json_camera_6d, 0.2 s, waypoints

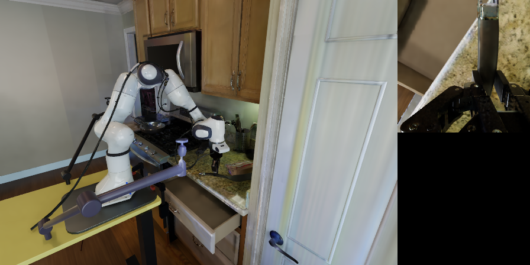R 102 242 1191, 1 94 35, 30 -33 89, 23. Camera 725, 0 -94 -34
{"arm": {"position": [0.102, 0.242, 1.191], "rotation": [-0.955, -0.095, 0.282, 0.298, -0.335, 0.894], "gripper": 0.023}}

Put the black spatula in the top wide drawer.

{"arm": {"position": [0.028, 0.217, 1.229], "rotation": [-0.783, -0.260, 0.565, 0.620, -0.267, 0.737], "gripper": 0.000}}
